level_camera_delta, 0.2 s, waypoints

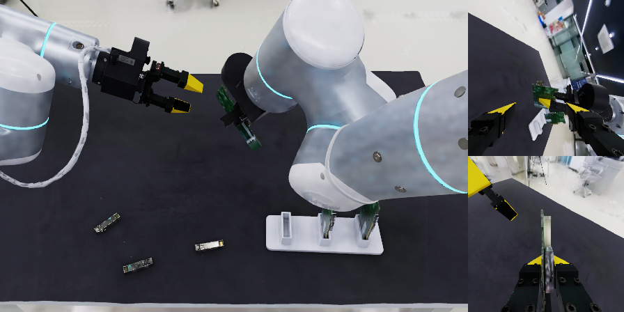R -3 533 587, -28 82 50, 79 -9 61, 13. L -103 486 598, 91 42 1, 40 -85 -34, 82. Camera 696, -2 74 67, 100 3 0

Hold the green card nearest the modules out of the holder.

R501500501500500500487 L498497510504502496501
